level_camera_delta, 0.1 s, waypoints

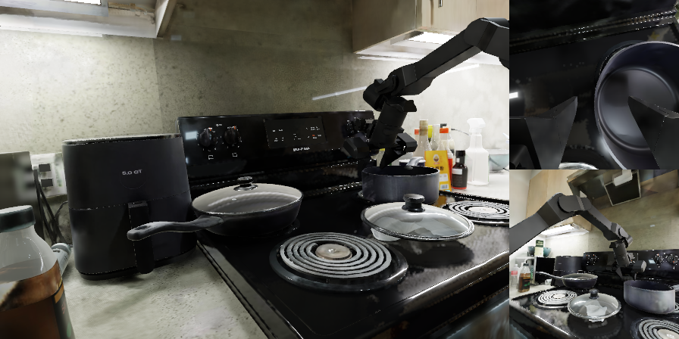R 319 117 763, -11 84 52, 97 -1 23, 63. Camera 219, -1 13 99, 100 7 0

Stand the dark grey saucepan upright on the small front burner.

R499504501500499500486
